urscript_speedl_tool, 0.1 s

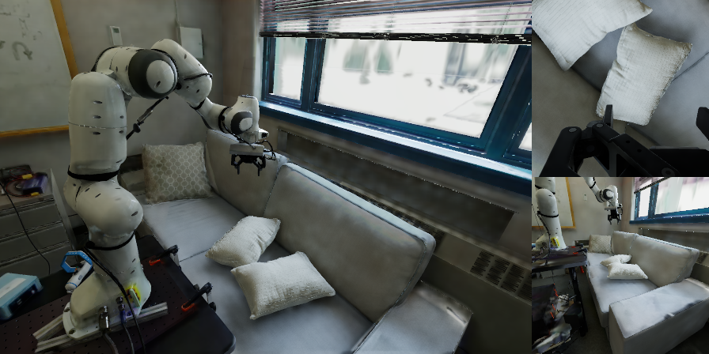R -54 496 1037, 3 100 7, -99 2 13, 88. Camera 1050, 2 44 90, 100 -5 0

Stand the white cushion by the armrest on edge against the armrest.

speedl(in_tool([0.006, -0.125, 0.371, 0.06, 0.25, -0.62]), a=5)
rq_move(0)
